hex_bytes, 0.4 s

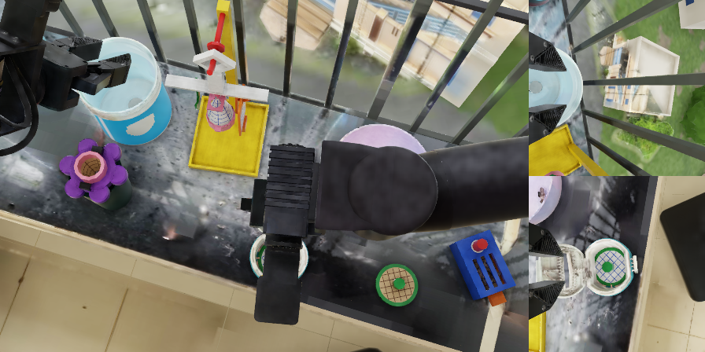R 27 798 184, 1 99 16, -99 -1 11, 28. L -209 712 382, 30 77 56, 88 0 -47, 39. Camera 891, 0 96 29, 100 0 0

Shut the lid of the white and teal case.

7FB7F7805800800800B938007F67FF8038007FF9DB
